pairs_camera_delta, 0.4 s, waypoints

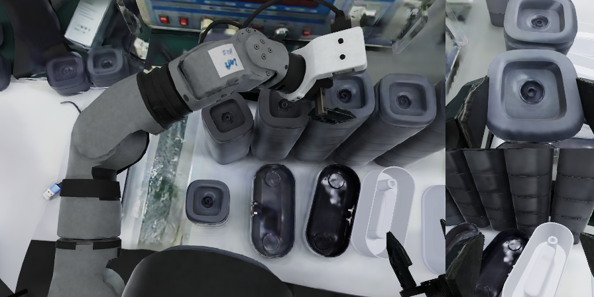R 289 125 515, -23 -83 50, 97 -20 11, 80. L 174 -80 489, 85 12 51, 1 97 -26, 70. Camera 708, 0 -25 -97

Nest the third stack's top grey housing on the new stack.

R: position x=+0 y=+0 z=+0 | L: position x=-7 y=-6 z=-46 rotation rx=-0.1 ry=+0.6 rz=-0.1 grip=-10
